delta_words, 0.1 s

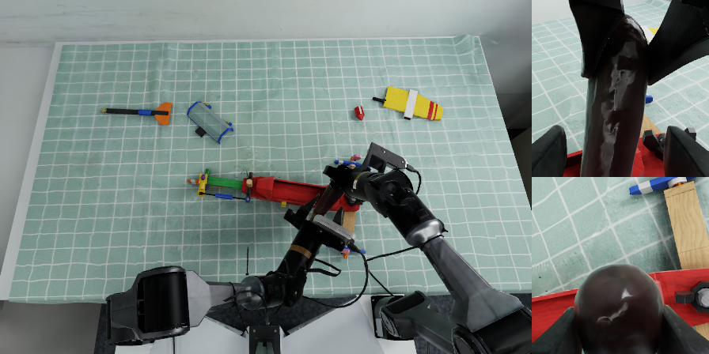R 182 773 285, -14 90 41, 89 29 -34, 39. L 144 788 228, 49 27 83, 86 1 -52, 51. Camera 928, 0 93 36, 100 0 0

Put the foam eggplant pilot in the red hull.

R right 0 close 3 L right 2 away 3 tipaway 1
